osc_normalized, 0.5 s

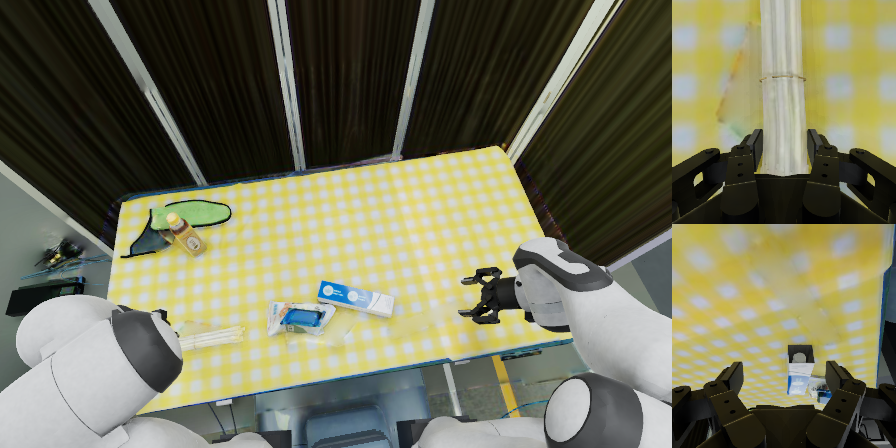R 339 -330 138, 20 62 -76, -95 30 -1, 74. L 298 456 33, 1 -26 -97, -100 -8 1, 39. Camera 64 15 1110, 47 -3 -88, -7 -100 -1

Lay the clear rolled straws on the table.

[-0.018, -0.084, -0.008, 0.028, 0.006, -0.021, -0.74, 0.000, 0.002, -0.038, 0.000, 0.000, 0.000, 1.00]
